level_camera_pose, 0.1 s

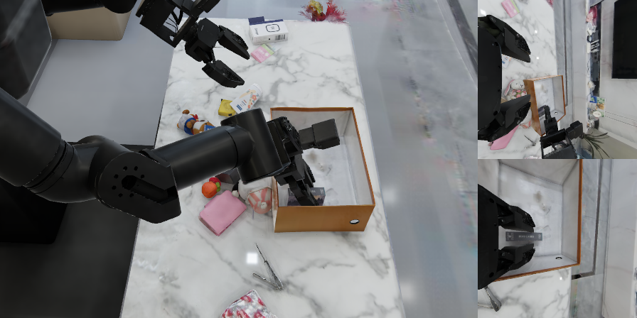R 169 853 541, 49 87 1, 2 -1 -100, 31. L 25 696 779, 79 60 -13, -15 -2 -99, 82. Camera 911, 0 80 60, 100 0 0
R542713385549587501502499400031 L506674445579560487485498401082

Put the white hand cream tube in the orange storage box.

R542701385550587501502500400032 L506677449576565498504493400077
